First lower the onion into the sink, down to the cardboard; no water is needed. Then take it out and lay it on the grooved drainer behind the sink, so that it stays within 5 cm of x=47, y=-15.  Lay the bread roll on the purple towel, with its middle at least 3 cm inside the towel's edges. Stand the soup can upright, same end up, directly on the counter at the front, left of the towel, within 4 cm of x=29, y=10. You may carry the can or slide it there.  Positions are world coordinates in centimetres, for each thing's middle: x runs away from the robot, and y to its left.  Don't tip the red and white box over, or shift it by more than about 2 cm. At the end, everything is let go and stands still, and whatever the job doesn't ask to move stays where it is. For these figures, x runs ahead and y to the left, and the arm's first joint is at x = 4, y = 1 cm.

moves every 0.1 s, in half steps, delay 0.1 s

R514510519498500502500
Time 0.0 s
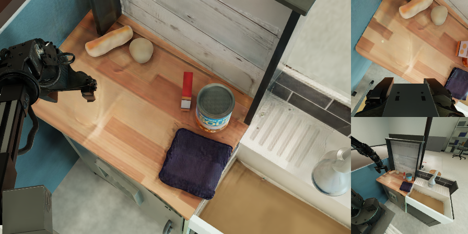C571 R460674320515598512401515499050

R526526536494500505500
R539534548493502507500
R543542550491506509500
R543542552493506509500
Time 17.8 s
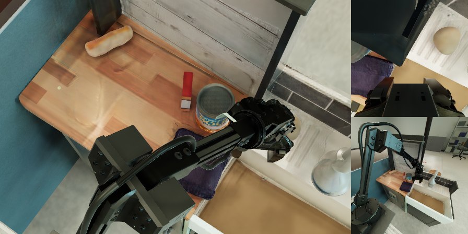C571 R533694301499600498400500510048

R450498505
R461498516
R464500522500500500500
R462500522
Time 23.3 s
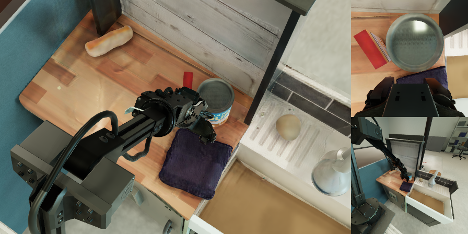C571 R508696313519597515421506560048

R467500527519528490500
R467500529519528488500
R465504528517528490500
R467506529517526490500
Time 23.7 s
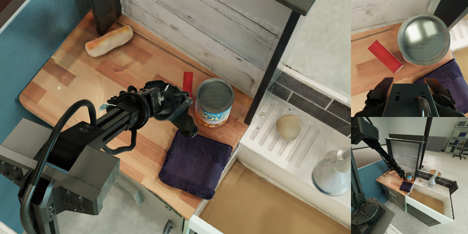C571 R504696318531593520437505577048

R475512527515524490500
R484520522509520493500
R491520515506516495500
R497516512504508498500
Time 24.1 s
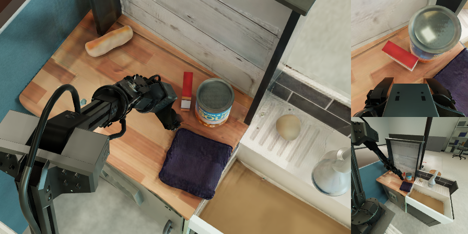C571 R500698324542587525455497589048

R501512510502504500500
R503512508
R505512508502504498500
R505512508
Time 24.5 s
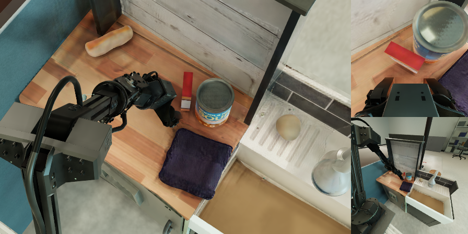C571 R500701326544587525458495591048

R503512506
R500506504
hold
hold
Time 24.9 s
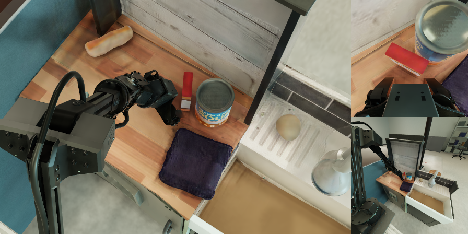C571 R500702328544586525459495591048

hold
R510502497500502500500
R518502498
R518504496
R512504499
R507502505500500500500
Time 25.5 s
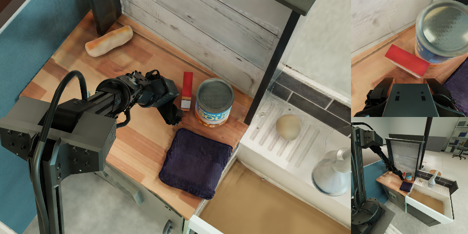C571 R501703328545586525458496591048

R499500512498498500500
R499500508
R501502506
R501502510
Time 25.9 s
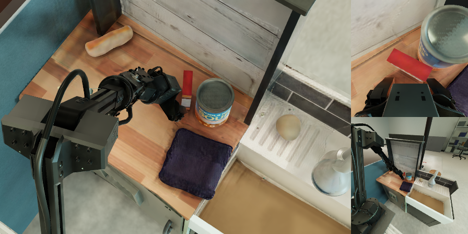C571 R502702330545586525457496590048

R501500510
R501502510
R499502512
R499502510
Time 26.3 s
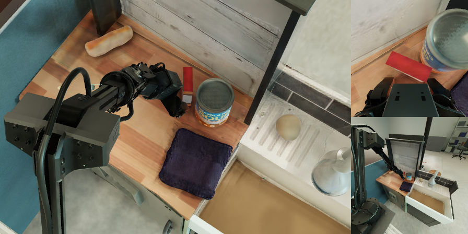C571 R503702332545586525458496591048

hold
hold
hold
hold
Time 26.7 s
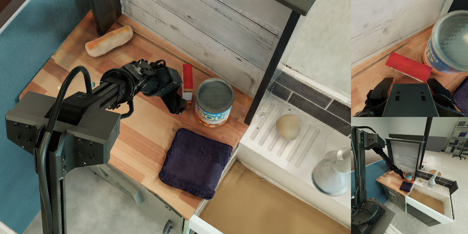C571 R503703333545586525458496591048

hold
hold
R487480487500496500500
R477458474498492500500
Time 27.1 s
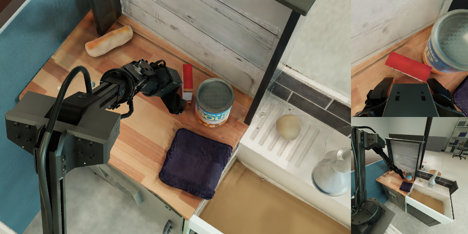C571 R502703333545586524458496591048

R463428472498480496500
R458402478499472494500
R489396489499470494500
R526404499499472494500
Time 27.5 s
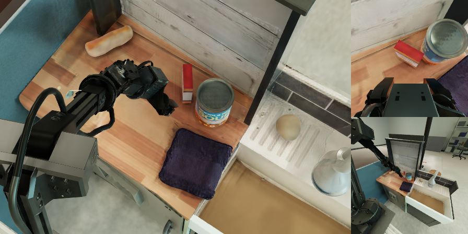C571 R496690328543586527444502582048

R555442507502478496500
R579474510502486496500
R586490511500490496500
R578496514502488496500
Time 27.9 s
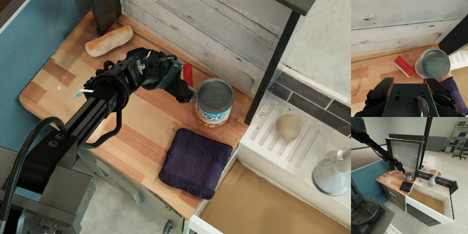C571 R505680328540586531429508570048

R569504511500488498500
R559502508500492498500
R551502507502496498500
R539502504502496498500
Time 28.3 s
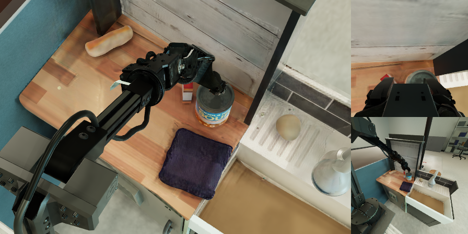C571 R516680331538586533422510562048

R532500503
R528500503502498498500
R526500503
R524500502502498498500
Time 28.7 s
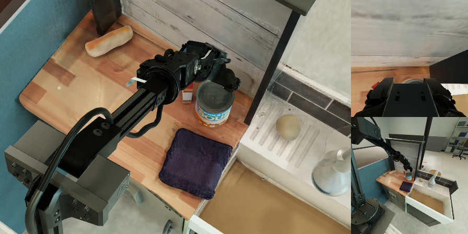C571 R520680332537586534420511559049

R522500502502498498500
R522498502502498500500
R520500502502498500500
R516500498
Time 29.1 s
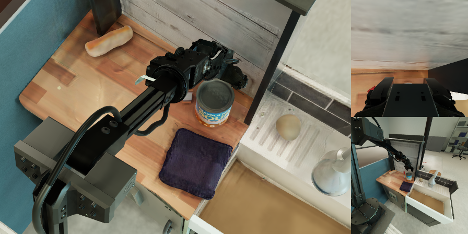C571 R523681333536586535418511556049

R512500497
R508498499
R508498499
R508498499
R508498497
R506498497
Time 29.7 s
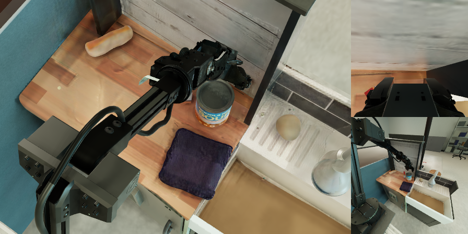C571 R524681333536586535418511556049

R504498500
hold
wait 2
R500518496498502500500
R497540492
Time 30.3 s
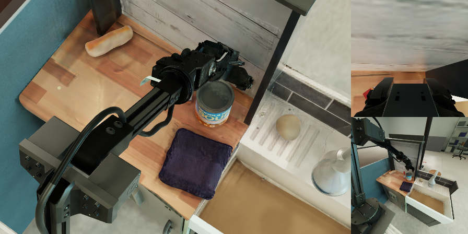C571 R525681333537586536419511557049

R497546492
R495540494
R493528495
R494516497
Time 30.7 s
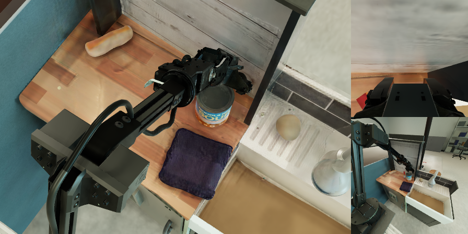C571 R525687333538585536419511558049

R492502497500500500500
R490492497
R491496487498516498500
R492500479498532498500
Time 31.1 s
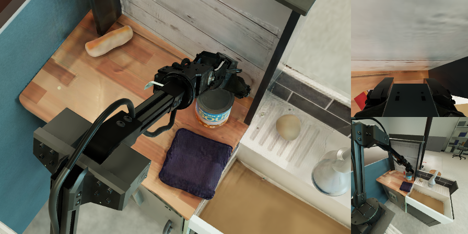C571 R525688332539585535422510562049

R488496477498532498500
R484496480496532500500
R487498487496516500500
R489496489498514498500
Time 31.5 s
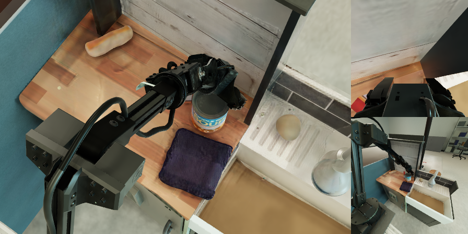C571 R525688328545585525439509579049

R491496487498522498500
R488496485496522498500
R487496487498522498500
R487494487498526498500
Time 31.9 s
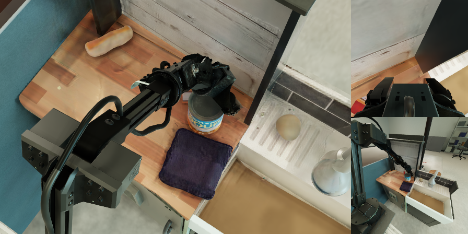C571 R524688326549585518453508588049

R489494489498520498500
R491496495498506498500
R494494501
R494494499
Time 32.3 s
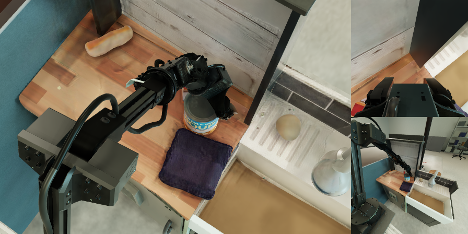C571 R523688324550586512464508593049

R496494498
R496496498
R496496500
hold
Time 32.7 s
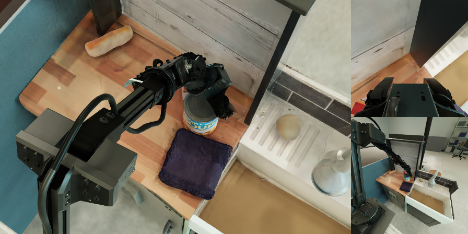C571 R523688324551585512463509593049

hold
hold
hold
R498500498500512500500
R493502493498524500500
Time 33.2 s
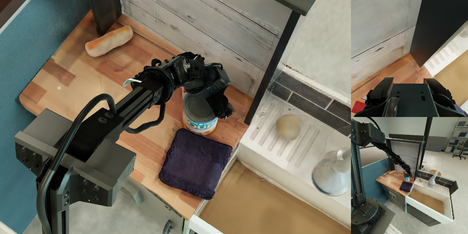C571 R522688324551585511465509593049

R489504495498524500500
R485506495500522502500
R488504497500518502500
R486504497500518502500
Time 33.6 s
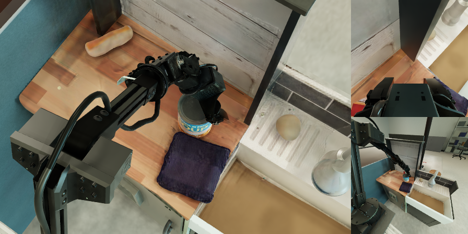C571 R520688321552585501481511598049

R486504497500520502500
R486504497500518502500
R492506501500510502500
R496506504
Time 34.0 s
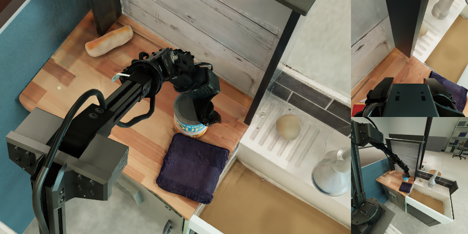C571 R518687320552585495492511599049

R498506504
R496506502
R496508502
R498506502
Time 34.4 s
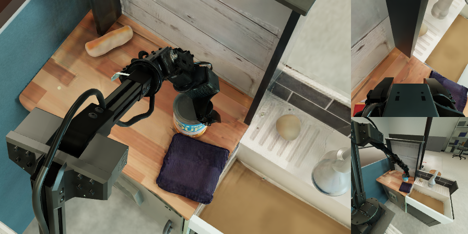C571 R518687320552585495493510599049

R498506500
R498504500
hold
hold
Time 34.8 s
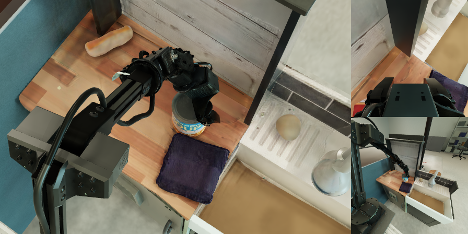C571 R518688320551586494493510599049

hold
R490500497500514498500
R481500492500528498500
R477500490498532500495
R477500490498534500495
R475500488500534500495
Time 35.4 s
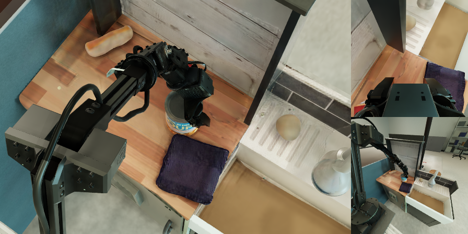C571 R515688319550585486511510599048

R471502489500534500495
R469498489498512498495
R467496493498488498495
R464494502500472498500
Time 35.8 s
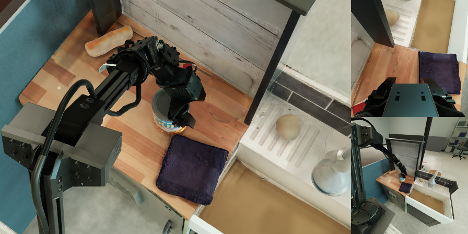C571 R509688317546586476530510595040

R458496500498460500500
R452492503500454500500
R452492501502456500500
R466492499502470500500
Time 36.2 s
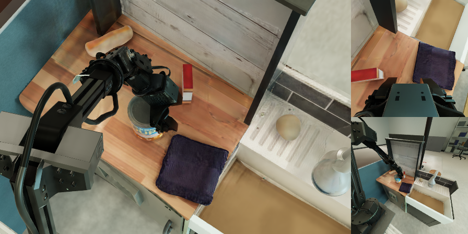C571 R500689316550585484509513599038

R474492499502474498508
R476494498502474498508
R476494496500476500505
R478494500502478500500
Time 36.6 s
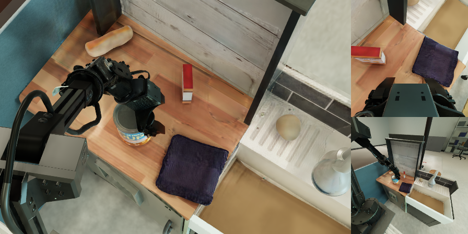C571 R495689315552585492493513599045

R488494501502484500500
R490494501502486500500
R488494499502484498500
R486494497502482498500
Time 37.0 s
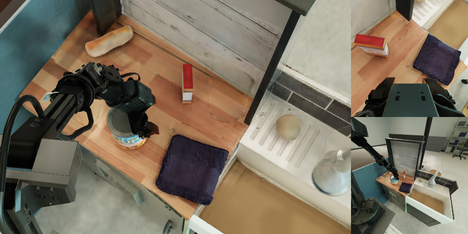C571 R492689315552586497484513598045

R484494500502482500500
R488494501502486500500
R496494500502490500500
R500496502502494500500
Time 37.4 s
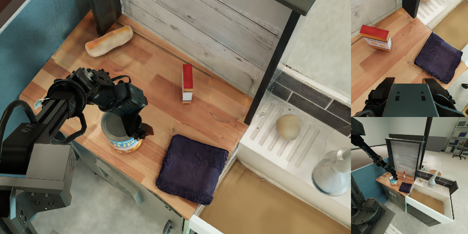C571 R489689314552586501477513596045

R500496502
R502494502
R502496502
R500496502
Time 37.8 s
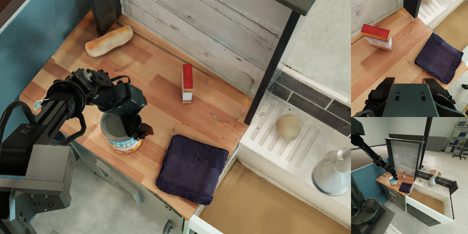C571 R489689314552586502476513596045

hold
hold
hold
hold
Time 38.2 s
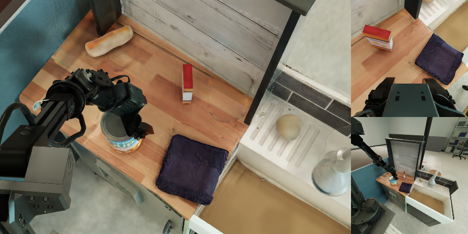C571 R489688314552585503475512596045

hold
R515474513
R529448527
R502456544504500504500
R475476553505496508500
R459492550503490508500
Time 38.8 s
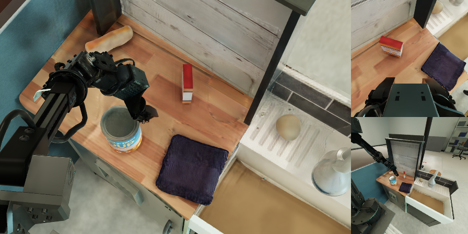C571 R490681321550586507469510594045

R451500553503486512500
R445508550499480514500
R445510550501480514500
R447510550502482516500
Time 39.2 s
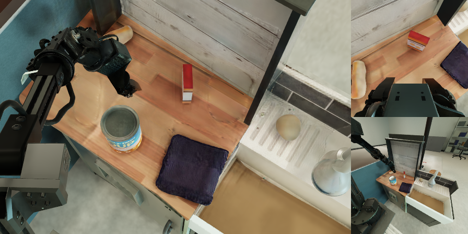C571 R483679330544589514459506591045

R443512552502478516500
R447510550504480516500
R451522549504480516500
R457530549504480516500
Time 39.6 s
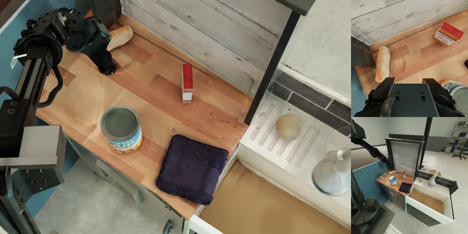C571 R471680341531592523443499582045

R466534540501484514500
R475530529499490510500
R484528522501494508500
R490528517501494508500
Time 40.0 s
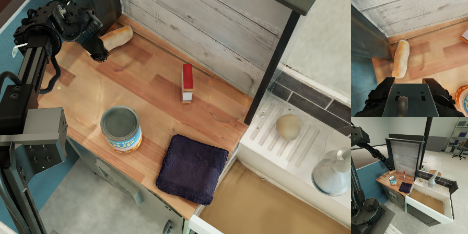C571 R465685348521594528434492575045

R495528511499496506500
R499526510498498504500
R499522510501498506500
R499520508
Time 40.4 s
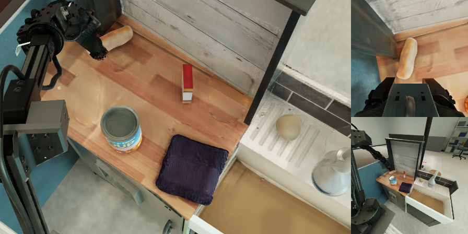C571 R463689351516594530430490571045

R499520508498500504500
R499520508498498504500
R501516506
R502512502
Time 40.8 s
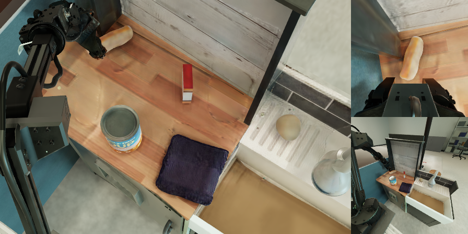C571 R462691352514594531428489568045

R504508502
R502506502
R504508502
R504506502
